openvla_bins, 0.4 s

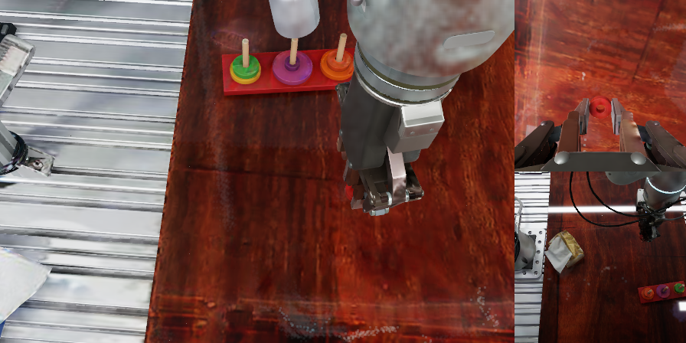R 101 14 520, 1 45 89, -18 -88 45, 25. Camera 557, 1 -45 -89

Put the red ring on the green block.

124 119 125 128 132 133 1
